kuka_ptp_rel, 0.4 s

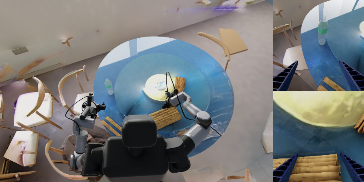R joints -57 -63 63 -77 -77 54 -80, 467 -323 20, 29 10 -95, 32 -95 0, 103. L joints -8 29 16 -138 33 83 81, 440 285 230, 82 -11 -56, -14 -99 0, 103. Camera -129 -11 1348, 50 -2 -86, -5 -100 -1

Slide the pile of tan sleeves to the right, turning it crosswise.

R: PTP_REL {A1 0.62, A2 -0.79, A3 -0.17, A4 -0.70, A5 -0.23, A6 -0.43, A7 0.55}
R: GRIP(103.4)
